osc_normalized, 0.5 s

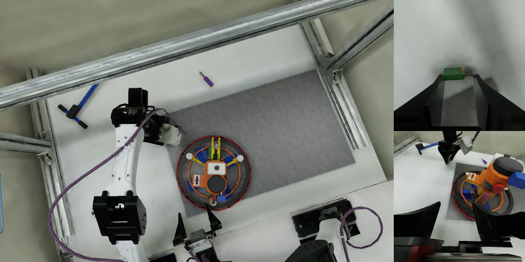R 148 106 83, 99 7 -14, 8 -99 11, 85. L 454 179 35, -2 -21 -98, 87 -49 9, 42. Camera 233 70 956, 18 -5 -98, -28 -96 0

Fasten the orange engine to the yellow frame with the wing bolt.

[0.000, 0.000, 0.000, 0.000, 0.000, 0.000, -0.99, -0.046, 0.047, 0.008, -0.446, -0.039, 0.351, 0.12]
